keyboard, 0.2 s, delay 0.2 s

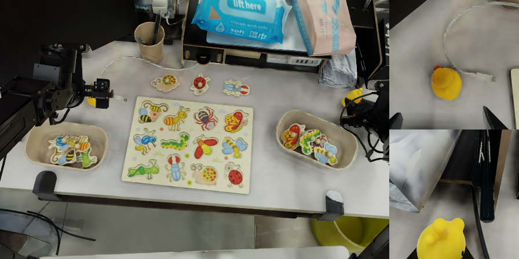R 414 826 445, -27 50 82, 96 20 20, 25. L -240 750 425, 5 84 53, 100 0 -9, 72. Camera 850, 2 91 40, 100 -2 0

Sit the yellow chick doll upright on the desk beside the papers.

R> a2 r1 z13 L> x1
